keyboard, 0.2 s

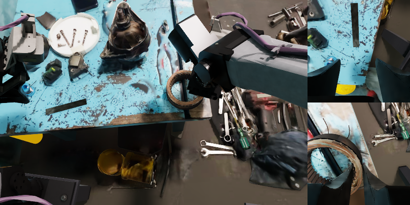R 96 529 237, 14 91 39, 95 -1 -32, 16. L -312 417 206, 41 91 5, 24 -6 -97, 57. Camera 562, -6 93 36, 100 6 0

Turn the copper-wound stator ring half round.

R> w7 q8 x16 L> d1 f1
